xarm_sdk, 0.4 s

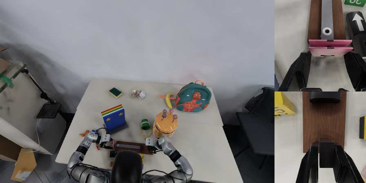R 254 -133 31, 1 43 -90, 100 -1 0, 14. L 257 142 25, -1 -77 -63, -100 1 1, 45. Camera -78 -38 1030, 64 3 -77, 8 -100 3
right.set_servo_cartesian([254.1, -133.3, 30.8, 180.0, -25.3, 89.3])
right.set_gripper_position(146)
left.set_servo_cartesian([257.3, 141.6, 25.3, 179.0, -50.7, -89.7])
left.set_gripper_position(469)

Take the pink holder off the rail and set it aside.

right.set_gripper_position(0)
left.set_servo_cartesian([222.0, 169.5, 70.9, 179.3, -50.1, -89.6])
left.set_gripper_position(360)
